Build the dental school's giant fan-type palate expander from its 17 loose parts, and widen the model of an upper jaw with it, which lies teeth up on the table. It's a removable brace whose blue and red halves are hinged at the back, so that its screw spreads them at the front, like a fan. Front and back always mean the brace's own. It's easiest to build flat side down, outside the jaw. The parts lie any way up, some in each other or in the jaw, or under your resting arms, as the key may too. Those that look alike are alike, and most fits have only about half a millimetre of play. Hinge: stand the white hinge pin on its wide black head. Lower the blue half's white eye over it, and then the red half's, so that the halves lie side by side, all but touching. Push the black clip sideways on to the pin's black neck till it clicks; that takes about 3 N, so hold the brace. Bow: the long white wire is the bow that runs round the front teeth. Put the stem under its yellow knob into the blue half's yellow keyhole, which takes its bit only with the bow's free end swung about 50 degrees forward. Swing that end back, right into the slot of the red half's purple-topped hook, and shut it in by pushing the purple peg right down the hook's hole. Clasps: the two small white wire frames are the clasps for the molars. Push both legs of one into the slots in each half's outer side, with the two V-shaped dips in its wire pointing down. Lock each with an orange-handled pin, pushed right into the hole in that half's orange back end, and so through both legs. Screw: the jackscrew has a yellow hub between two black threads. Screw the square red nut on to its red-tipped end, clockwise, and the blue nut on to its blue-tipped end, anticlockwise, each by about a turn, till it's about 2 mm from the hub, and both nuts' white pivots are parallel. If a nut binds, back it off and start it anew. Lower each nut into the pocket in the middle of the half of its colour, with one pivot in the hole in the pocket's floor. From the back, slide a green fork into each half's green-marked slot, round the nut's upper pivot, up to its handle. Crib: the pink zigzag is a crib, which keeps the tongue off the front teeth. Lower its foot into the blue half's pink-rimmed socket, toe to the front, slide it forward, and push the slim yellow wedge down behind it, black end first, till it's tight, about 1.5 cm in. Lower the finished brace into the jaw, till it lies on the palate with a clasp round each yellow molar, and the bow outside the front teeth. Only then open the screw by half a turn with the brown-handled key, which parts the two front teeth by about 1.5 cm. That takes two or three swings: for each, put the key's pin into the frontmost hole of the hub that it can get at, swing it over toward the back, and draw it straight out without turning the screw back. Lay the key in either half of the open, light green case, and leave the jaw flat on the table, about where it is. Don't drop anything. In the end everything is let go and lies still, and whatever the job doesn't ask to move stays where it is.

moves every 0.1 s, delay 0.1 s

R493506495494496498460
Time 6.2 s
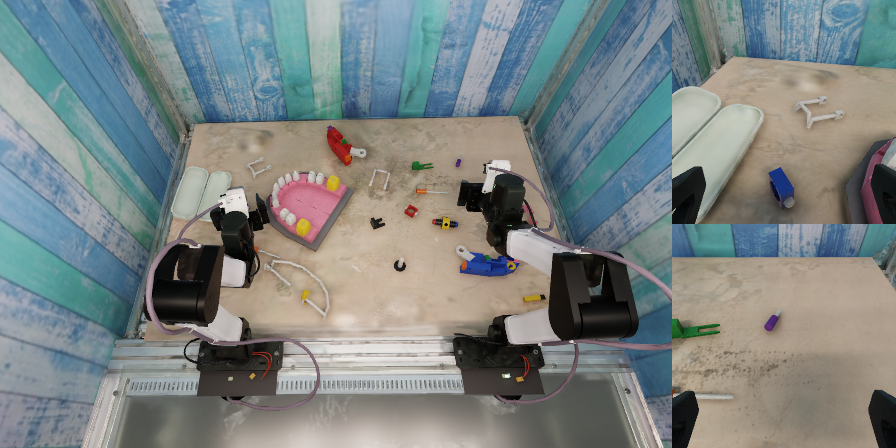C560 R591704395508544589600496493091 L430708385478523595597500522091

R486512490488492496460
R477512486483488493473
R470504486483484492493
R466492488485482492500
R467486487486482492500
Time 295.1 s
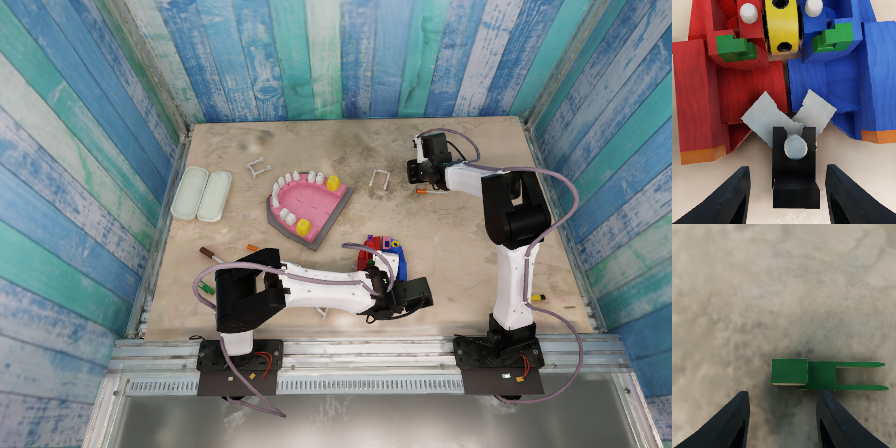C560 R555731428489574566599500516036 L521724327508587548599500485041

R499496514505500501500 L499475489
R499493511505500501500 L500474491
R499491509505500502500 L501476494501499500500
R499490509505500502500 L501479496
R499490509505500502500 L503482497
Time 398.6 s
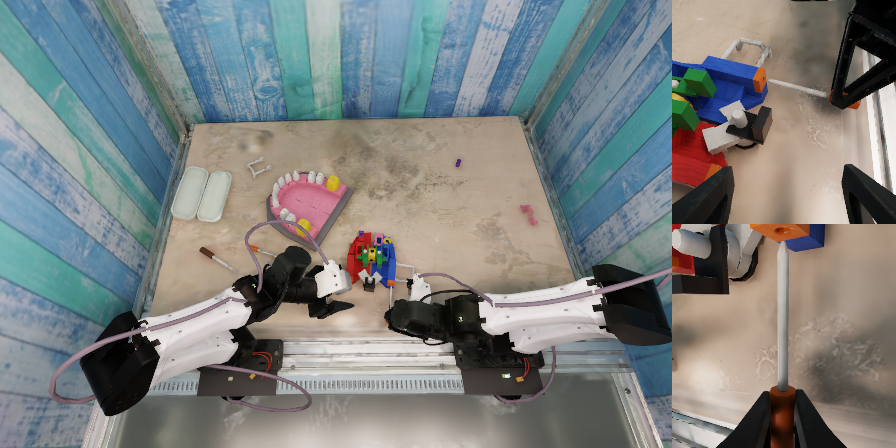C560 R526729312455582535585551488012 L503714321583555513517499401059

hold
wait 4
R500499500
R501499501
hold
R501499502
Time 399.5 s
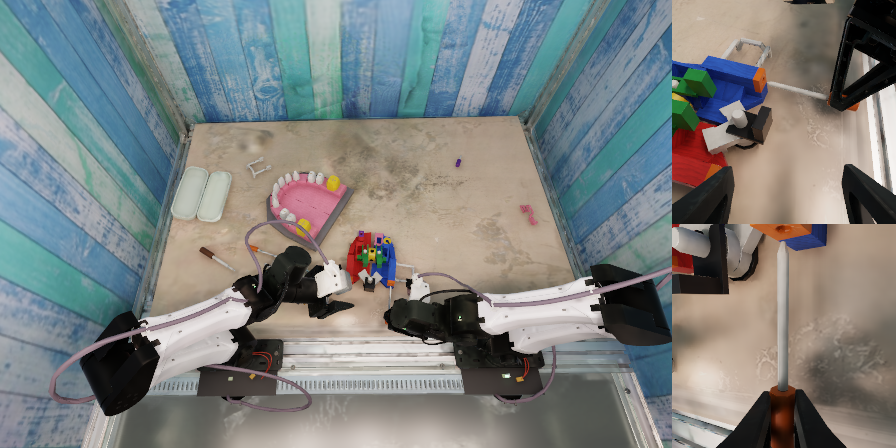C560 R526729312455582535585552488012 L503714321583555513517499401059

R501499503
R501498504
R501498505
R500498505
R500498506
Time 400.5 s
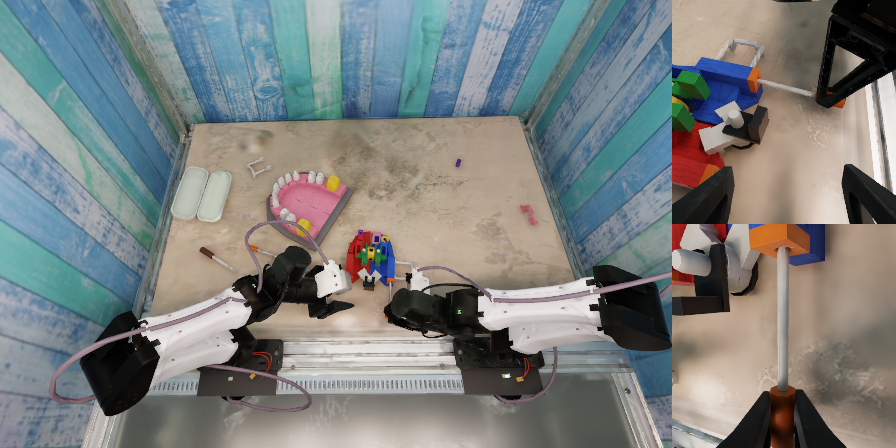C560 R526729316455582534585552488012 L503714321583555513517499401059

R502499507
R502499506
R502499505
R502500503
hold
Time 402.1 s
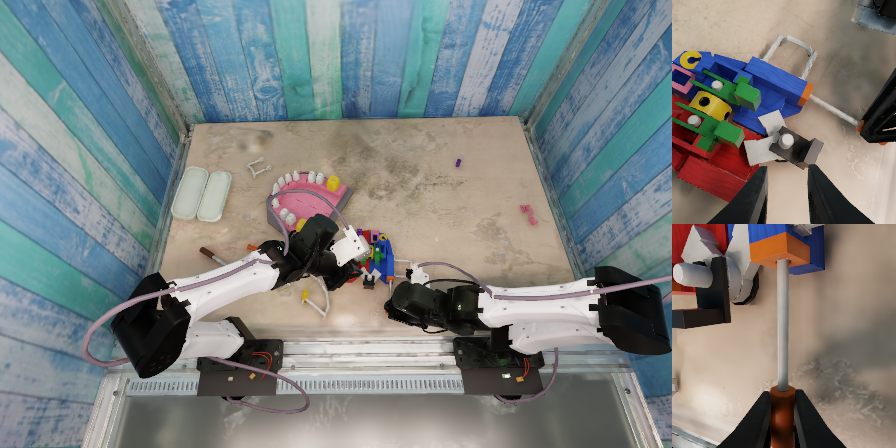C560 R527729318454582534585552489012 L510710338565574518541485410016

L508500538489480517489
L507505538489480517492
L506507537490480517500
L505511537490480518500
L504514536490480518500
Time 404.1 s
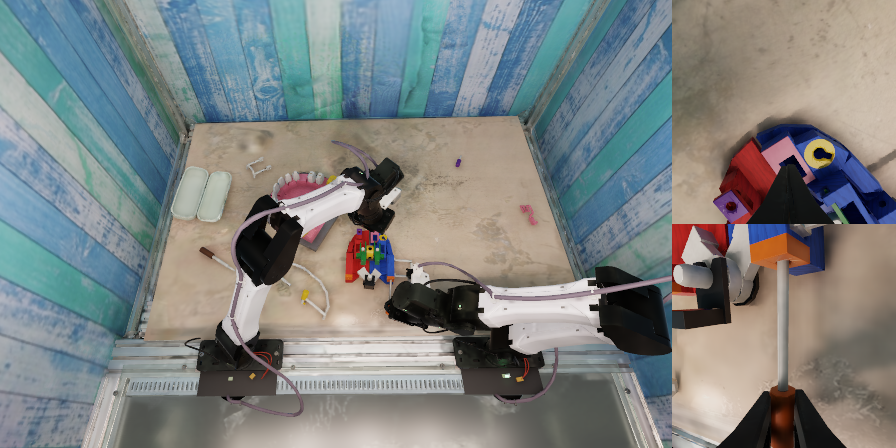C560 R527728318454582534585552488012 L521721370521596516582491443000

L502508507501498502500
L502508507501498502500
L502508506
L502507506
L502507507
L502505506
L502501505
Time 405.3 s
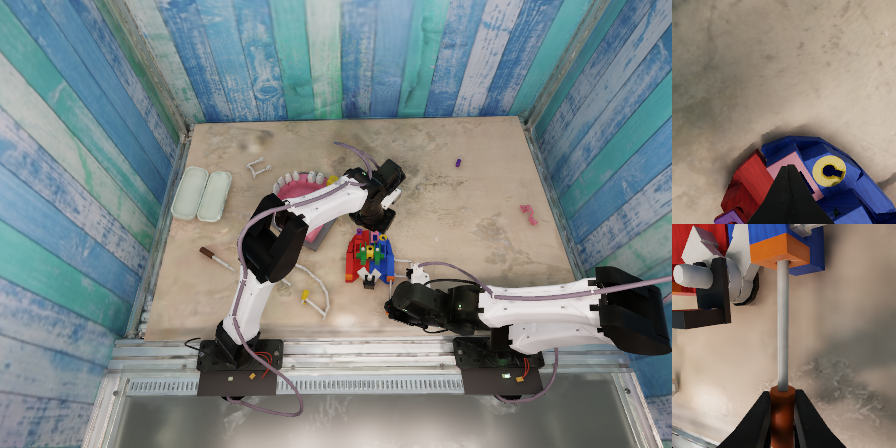C560 R527728318454582534585552488012 L522723372519597517583493445000

hold
R500499500500499500500 L502506500
R500499499500498500500 L504512501501500499500
L504512501
R500500499500497500500 L502515499
R500500499500496500500 L498519495
R499500499500497500500 L496519494498501502500
R499500499 L495521492497501503500
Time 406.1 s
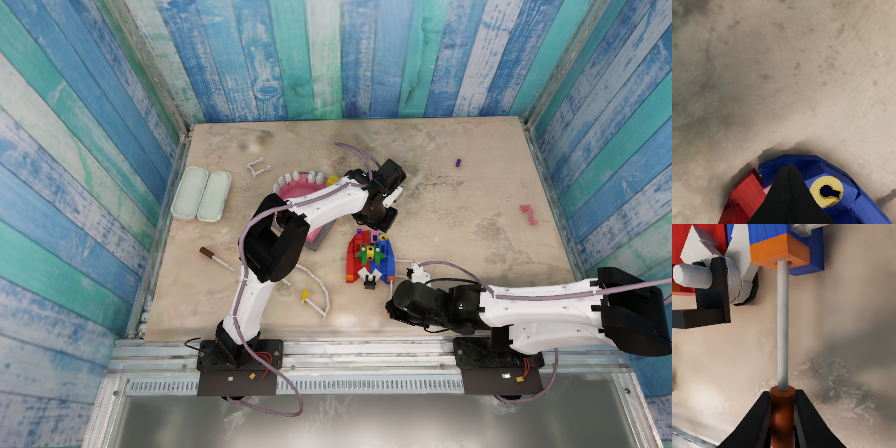C560 R528728318455583533586551490012 L524725374522595520583493445000

R499500499500497501500 L495520492497501503500
L494520491497501503500
R499499498 L493521491497501503500
R499499499499498501500 L494518491497501503500
R499499499499497501500 L495515492497501503500
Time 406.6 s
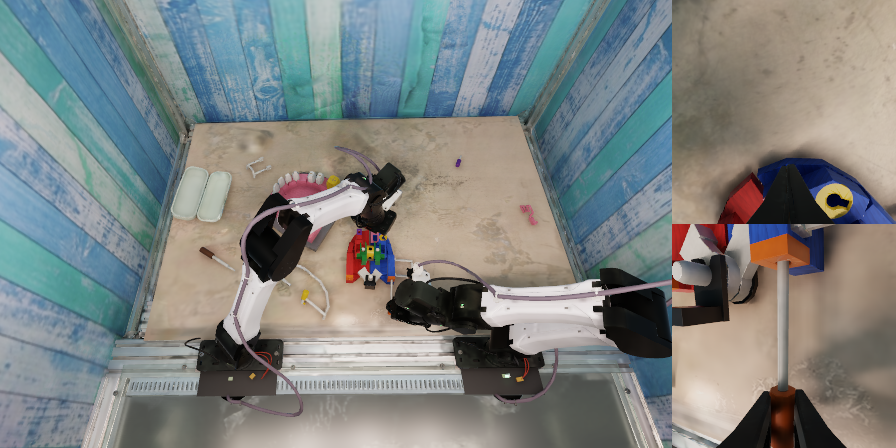C560 R528729318454583532586551492012 L523728373521596520583493445000

R499499499499497501500 L495513492497501503500
R500499498500496500500 L495512492497501503500
R500499498500497500500 L495512492497501503500
R500499499 L495512492497501503500
L495512493497501503500
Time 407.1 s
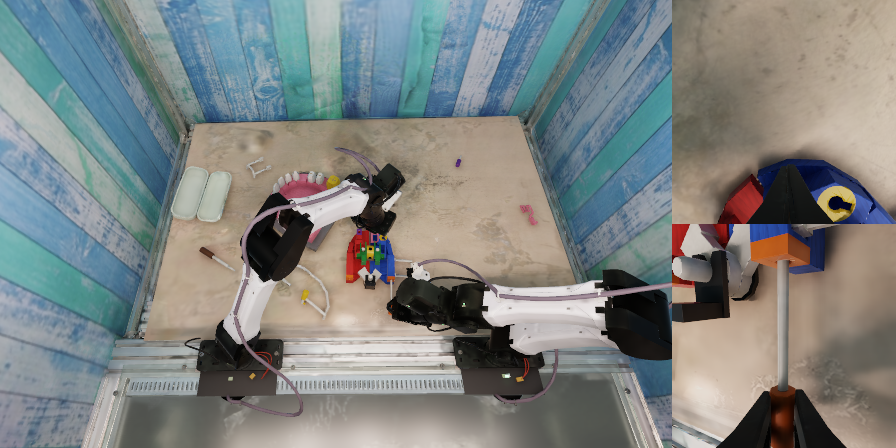C560 R528728318453583531586551494012 L523728374521596520583493445000

L495512493498501503500
L494511493497501503500
L494511493497501503500
L493509492496500503500
L495507491496501502500
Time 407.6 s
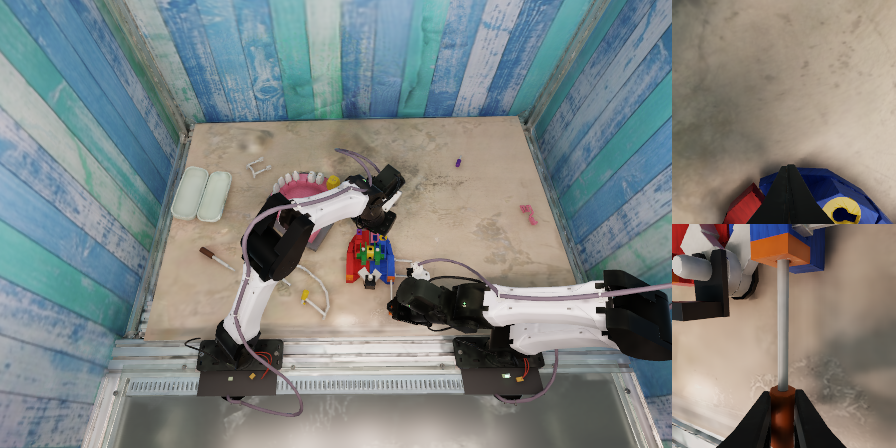C560 R528728318453583530586551495012 L524729375522595522583494445000

L494507491496501502500
L494506492496500503500
L494505492496500503500
L494505492496500503500
L494505492496500503500
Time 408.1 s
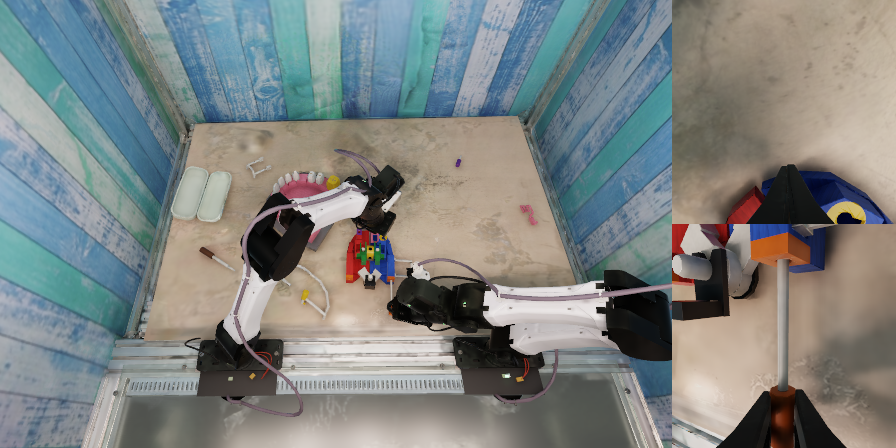C560 R528728318453583530586551495012 L523730375521595522583494445000

L494504492496500503500
L494504492496501503500
L495504493496501502500
L495504493497500502500
L495504493497500502500
L495504493497500502500
L495504493497501502500
L495504493497501502500
L495504493497500502500
L495504493497500502500
L495504493497500502500
L495504493497501502500
R500500503 L495504492497501502500
R500500506 L495504491497500502500
R500500508 L495504490497500502500
R500499509 L495504488497500502500
R499499509 L495504487497501502500
R498500509 L495504487497501502500
R498500507 L495504487497501502500
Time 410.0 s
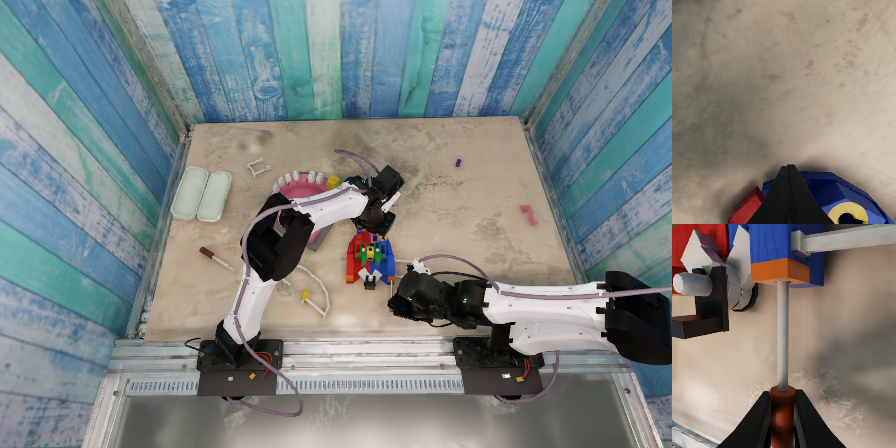C560 R529728320453583530586551495012 L523730375521595522583494445000

R497500506 L495504487497501502500
R497500504 L495504487497501502500
R497500504 L495504487496501503500
R497500504 L495504487496501503500
R497500504 L495504487496501503500
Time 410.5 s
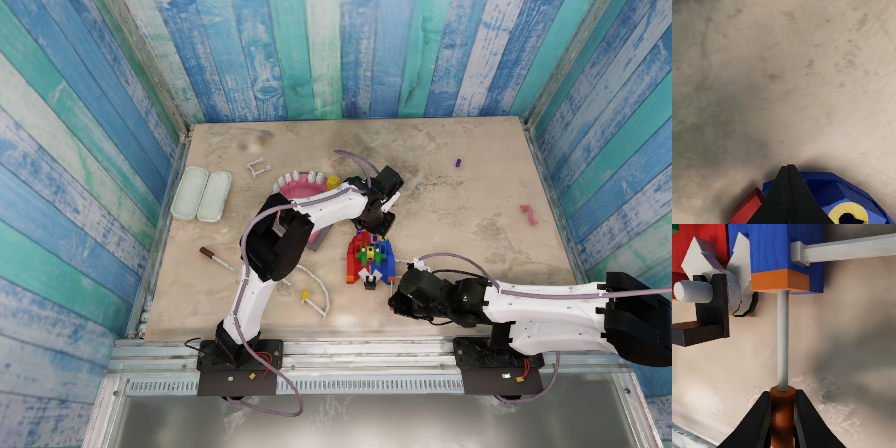C560 R529728321453583529586551495012 L523730375522595522583494445000

R497499503 L495504487496501503500
R497499503 L495504487496501503500
R497499503 L495503487496501503500
R497499503 L495503487496501503500
R497499503 L495503487496501503500
R497499503 L495504487496501503500
R497499503 L495504487496501503500
R497499503 L495504487496501503500
R498499507 L495504486496501503500
R498499510 L495504486496501503500
R498499513 L495504485496501503500
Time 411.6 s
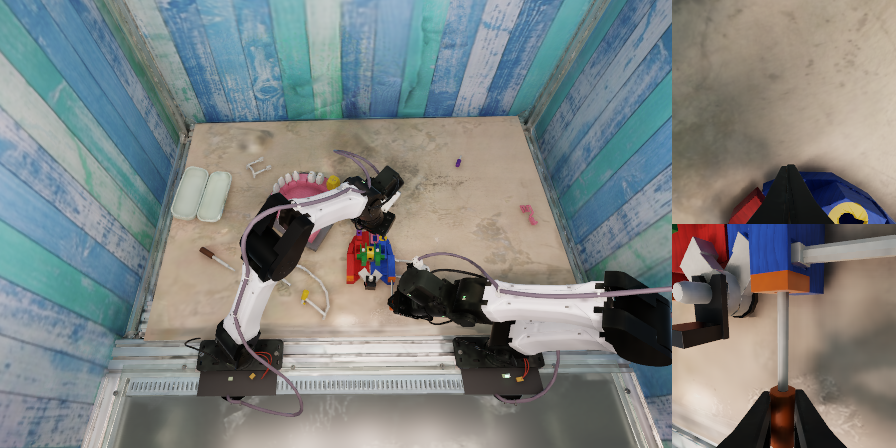C560 R529729321453584528586551495012 L523730375522595522583494445000

R498498517 L495504484496501503500
R499498520503502501500 L495504483496501503500
R500498523505503500500 L495504483496501503500
R501497527506504500500 L495504483496501503500
R501497530508505500500 L495504483496501503500
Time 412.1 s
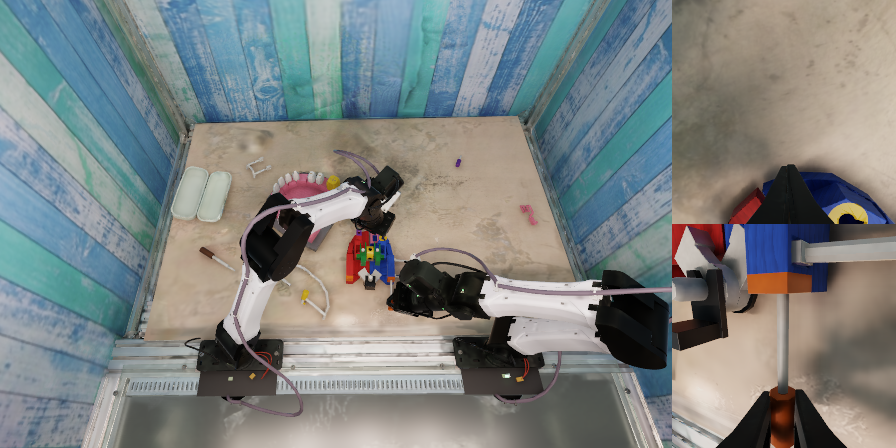C560 R528729321450584520585552495013 L523730375522595523583494445000

R501495533509506500500 L495504483496501503500
R501494535511507499500 L495504482496501503500
R501493538512508499500 L495504482496501503500
R502493540513509499500 L496504482495501502500
R503494542514509498500 L496504481495501502500
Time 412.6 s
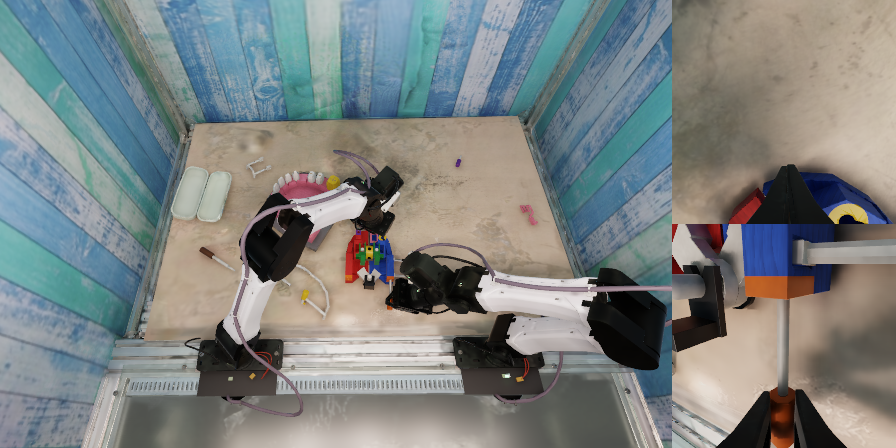C560 R527729321448584513585553496012 L523730375521595524584495445000

R505495544515510497500 L496504481494501502500
R505495546516511497500 L497504481494501502500
R505493549517512497500 L497504480494501502500
R506494548518512497500 L497504480494501502500
R506494548519513497500 L497504479494502502500
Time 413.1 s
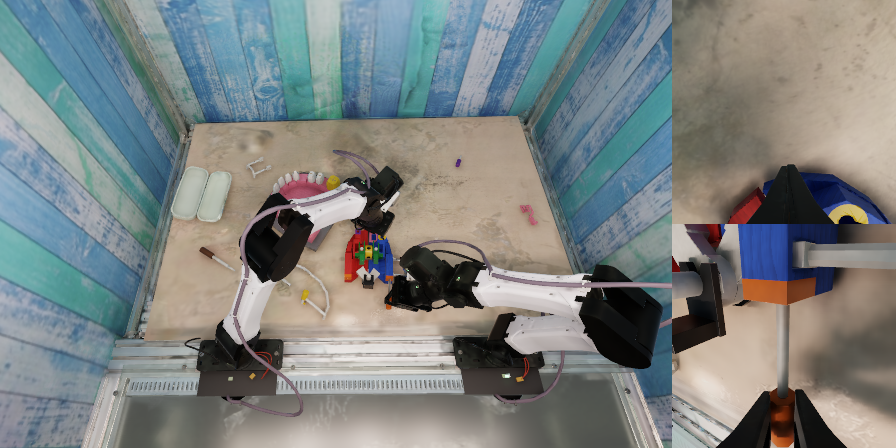C560 R527729322447584509584553496012 L522730376520595525584496446000

R507494547519513496500 L498504479493502502500
R507495547519514496500 L498504479493502502500
R507495547519514496500 L498504479493502502500
R507495547520514496500 L498504479493502502500
R507495547520514496500 L498504479493502502500
R507495547520514496500 L498504479493502502500
R507495547519514496500 L498504479493502502500
R507495547519514496500 L498504479493502502500
R507495547520514496500 L498504479493502502500
R507495547520514496500 L498504479493502502500
R507495547520514496500 L498504479493502502500
R500500500500500500500 L500500500500500500500
hold
R500500502
R501500503
R501499503 L499502496499501501500
R502498502 L498504494497501501500
R502497503 L497506491496501502500
R503496503 L496508488495501502500
R503496505 L496507489495501502500
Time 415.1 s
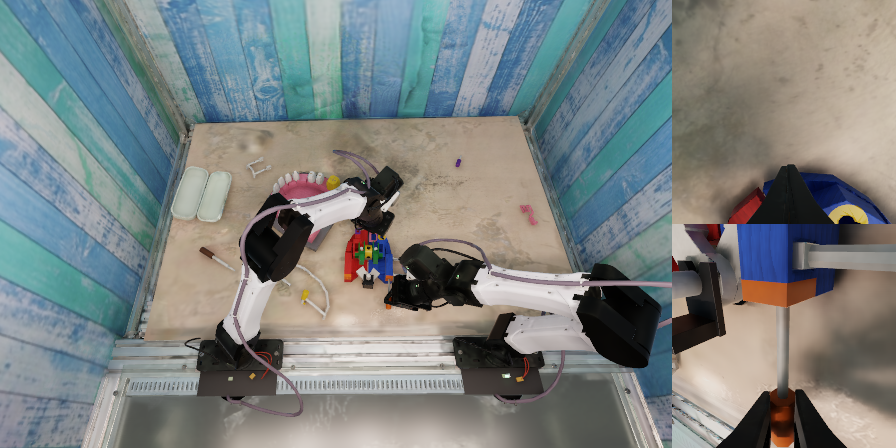C560 R527729322447584507584554496012 L522730376520595525584496446000

R503496508 L496507489495501502500
R503496511 L497507488495501502500
R503497513503502499500 L497507489495501502500
R502497516504502499500 L496507489495501502500
R502497519504503499500 L497507489495501502500
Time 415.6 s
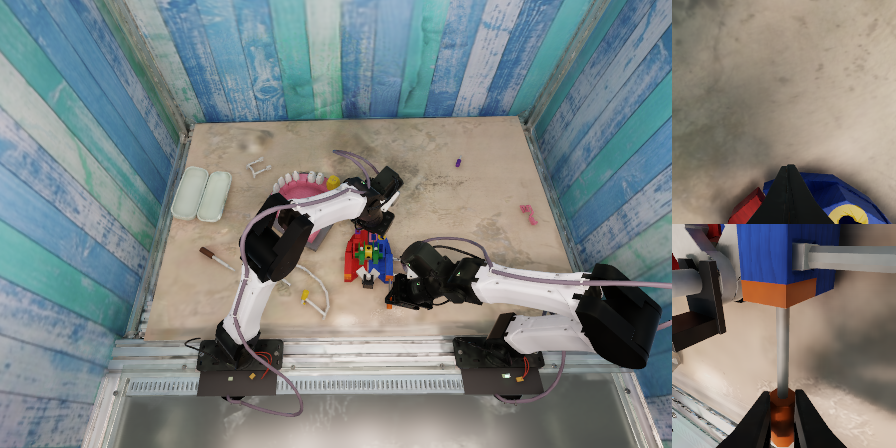C560 R527729322446584505584555496012 L522730376520595525584496446000

R502497521505504498500 L497507489495501502500
R502497523506504498500 L497507489495501502500
R501497522507504498500 L497507489495501502500
R501497521507505498500 L497507489495501502500
R501498519507505499500 L496508489495501502500
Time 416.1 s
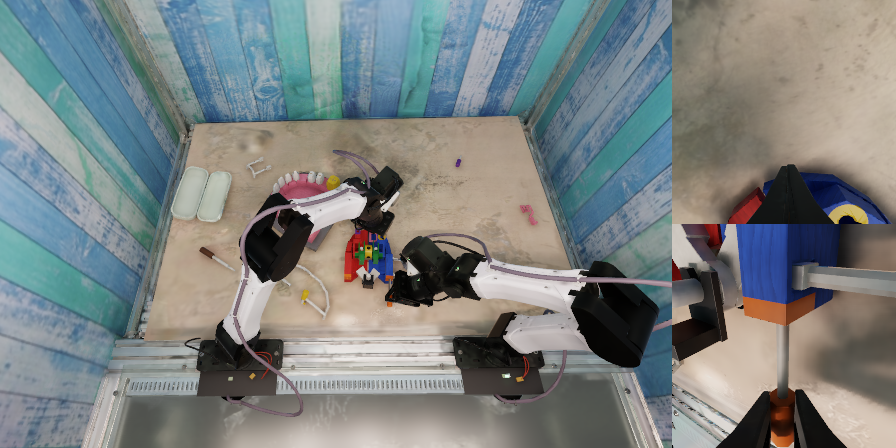C560 R527729323446584503584554496012 L522730376520595525584496446000

R501498519507505499500 L497507489495501502500
R501498519507505499500 L497507489495501502500
R501497518507505499500 L496508489495501502500
R501498518506505499500 L497507489495501502500
R501498518506505499500 L497507489495501502500
R501498518507505499500 L497508489495501502500
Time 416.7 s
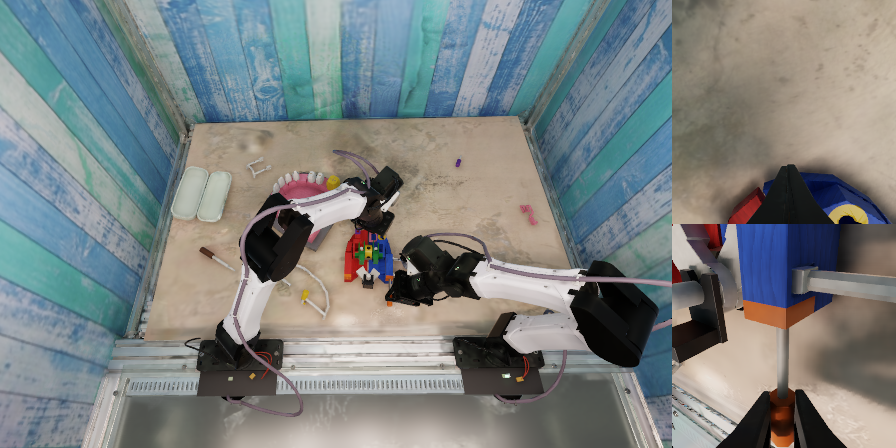C560 R527729323446584502584554496012 L522730376520595525584496446000

R501498517507505499500 L497507489495501502500
R501498517507505499500 L497507489495501502500
R501498517507505499500 L497507489495501502500
R501498516507505499500 L497508489495501502500
R501498516506505499500 L497508489495501502500
R501498516506505499500 L497507489495501502500
R501498516506505499500 L497507489495501502500
R501498516506505499500 L497507489495501502500
R501498516507505499500 L497507489495501502500
R501498516506505499500 L496507489495501502500
R501498516506505499500 L497508489495501502500
R500497517507505499500 L496508488495501503500
R499496517507504500500 L496508488495501503500
R499495517507504500500 L496509487495501503500
R498494518507504501500 L495509487494501503500
R498494521508504501500 L495509487494501503500
R499494524508504501500 L496509487494501503500
R499494527508504500500 L496509487494501503500
R499494528508504500500 L495509487494501503500
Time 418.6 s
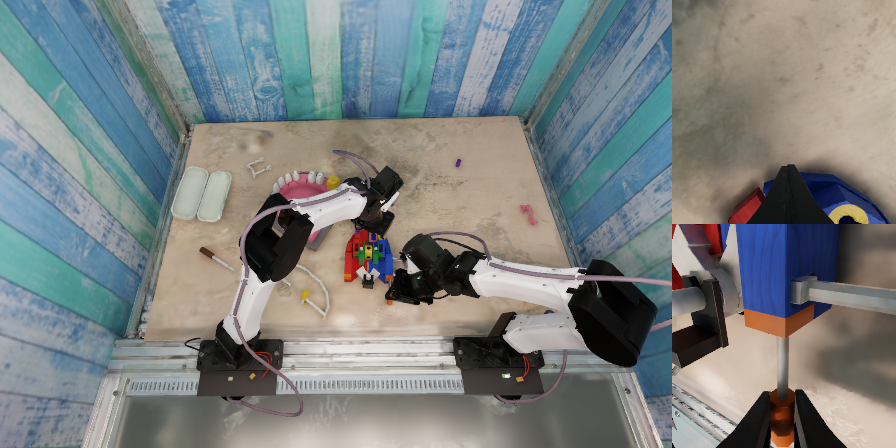C560 R527729324445584502583555496012 L522730376520595525584496446000

R499494528508504500500 L496509487494501503500
R499494528508504500500 L496509487494501503500
R498494526509504500500 L495509487494501503500
R498494526509504500500 L496509487494501503500
R498494527509504500500 L496509487494501503500
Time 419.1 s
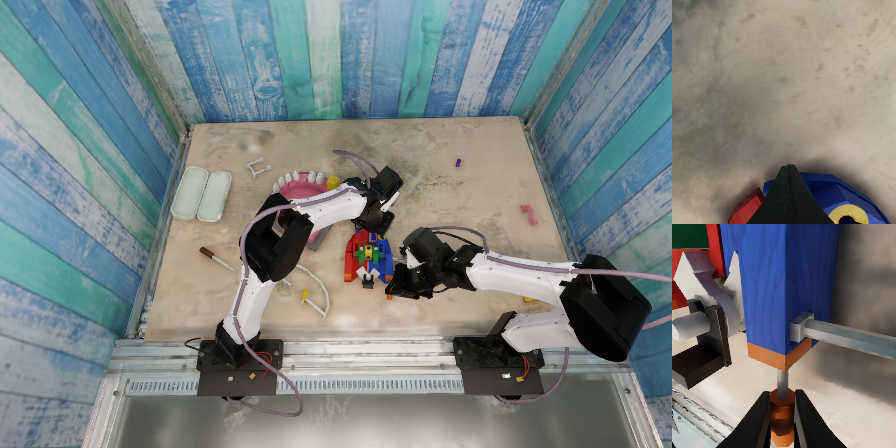C560 R528729327445584502584555496012 L522730376520595525584496446000

R498494526509504500500 L495509487494501503500
R498494524509504500500 L496509487494501503500
R498494522509504501500 L496509487494501503500
R498494522509504501500 L495509487494501503500
R498494521509504501500 L496509487494501503500
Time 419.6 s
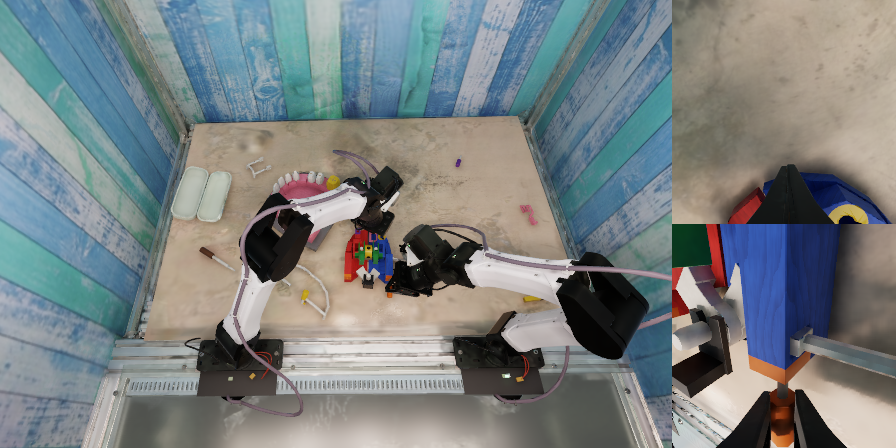C560 R528729329445584502584555496012 L522730376520595525584496446000

R498494521509504500500 L496509487494501503500
R498494520509504500500 L496509487495501503500
R498494520508504500500 L495509487494501503500
R498494520508504500500 L495509487494501503500
R498494520509504500500 L496509487494501503500
R498494520509504500500 L496509487494501503500
R498494520508504501500 L496509487495501503500
R498494520508504501500 L496509487495501503500
R498494519508504500500 L495509487494501503500
R498494518508504500500 L495509487494501503500
R498494518508504501500 L496509487494501503500
R497494518508504501500 L496509487494501503500
R498494518508504501500 L495509487494501503500
R498494518508504500500 L496509487494501503500
R497494517508504500500 L495509487494501503500
R498494517508504500500 L495509487494501503500
R498494517508504501500 L496509487494501503500
R498494517508504501500 L496509487494501503500
R497494516508504501500 L496509487494501503500
R497494516508504501500 L496509487494501503500
R498494516508504501500 L496509487494501503500
R497494516508504501500 L496509487494501503500
R497494516507503501500 L496509487494501503500
R498495516507503501500 L496509487494501503500
R497494516507503501500 L496509487494501503500
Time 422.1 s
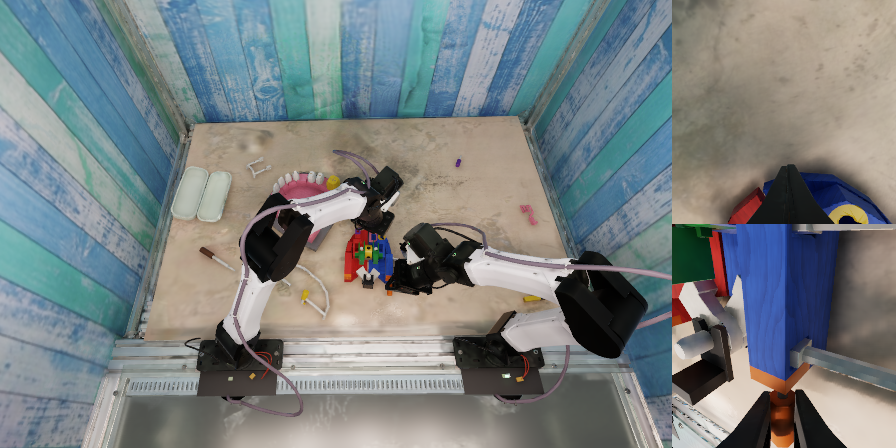C560 R528729330446584503584554496012 L522730376520595525584496446000

R497494515507503501500 L496509487494501503500
R497494515507503501500 L496509487495501503500
R497494515507503501500 L496509487494501503500
R497494515507503501500 L495509487494501503500
R497494515507503501500 L496509487494501503500
R497494515507503501500 L496509487494501503500
R497494515507503501500 L495509487495501503500
R497495514507503501500 L496509487494501503500
R497494514507503501500 L495509487494501503500
R498496512505503500500 L496509487494501503500
R499497508504502500500 L496509487494501503500
R500498505503501500500 L495509487494501503500
R501500502501501499500 L496509487494501503500
R501500503501501499514 L496509487494501503500
R500500503501501500507 L496509487494501503500
R500500497 L496509487494501503500
R498499495 L496509486494501503500
R499500495 L496509486494501503500
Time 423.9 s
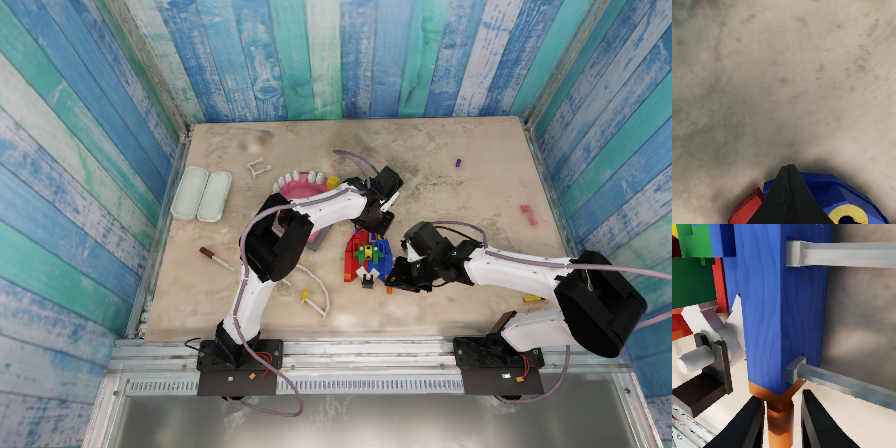C560 R528729332446584507584554496020 L522730376520595525584496446000

R499500495 L496509486494501503500
R499500495 L496509486494501503500
R498500491 L496509486494501503500
R498500487 L496509486494502503500
R498500488499499500495 L496509486494501503500
R499500488499499500495 L496509486494501503500
R499501488498499501491 L496509486494501503500
R500501488497499501492 L496509486494501503500
R501501488497499501493 L496509486494501503500
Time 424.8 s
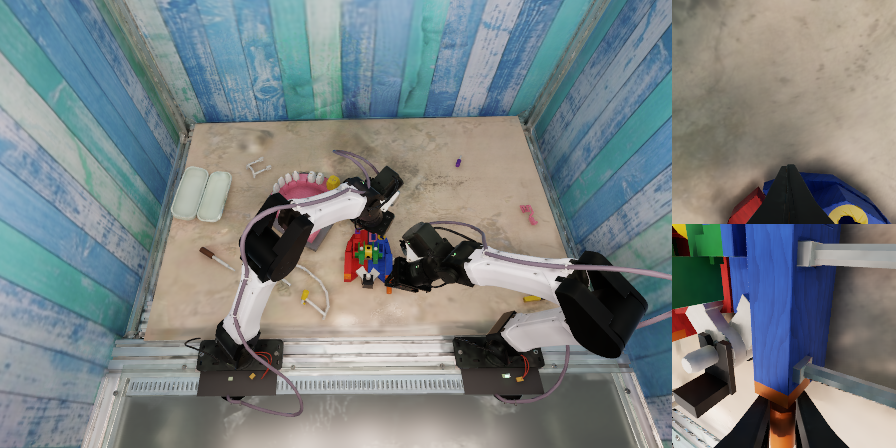C560 R528728332447584508584554497013 L522730376520595525584496446000

R501501488497499501494 L496509486494501503500
R501501488497499501495 L496509486494502503500
R501501488497499501505 L496509486494501503500
R500500493498500501500 L496509486494501503500
R500499499 L496509486494501503500
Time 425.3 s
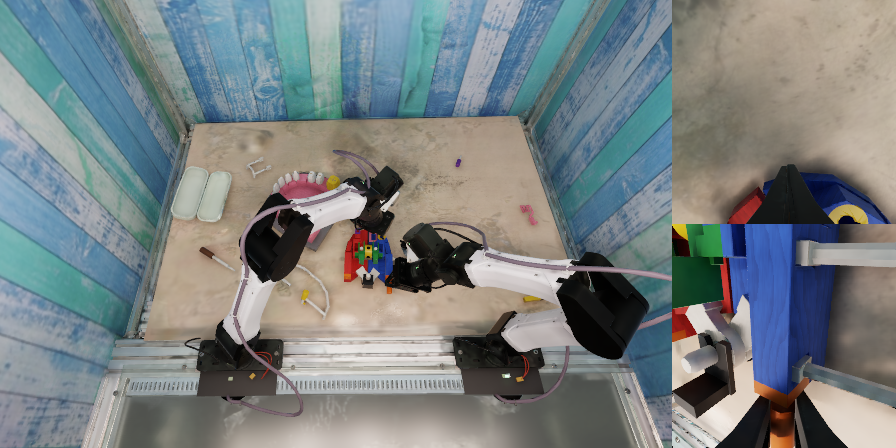C560 R528728332447584510584554497013 L522730376520595525584496446000

R499499503499499501500 L496509486494501503500
R499498506500499501500 L496509486494501503500
R498497509 L496509487494502503500
R498497512501500501500 L496509486494502503500
R498496514 L496509486494501503500
R497495517503501501500 L496509486494501503500
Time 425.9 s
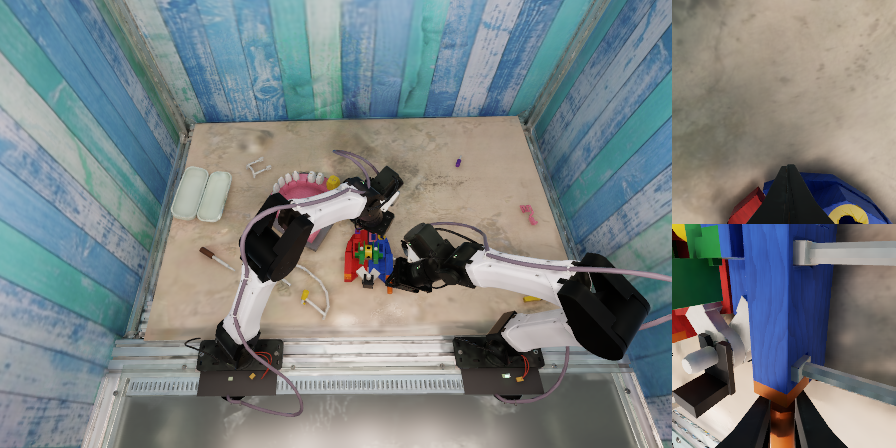C560 R528728332446584509584554496013 L522730376520595525584496446000

R497495519504501501500 L496509486494501503500
R497495519504501501500 L496509486494502503500
R497495519504501501500 L496509487494501503500
R497495519504501501500 L496509486494501503500
R497495519504502501500 L496509486494501503500
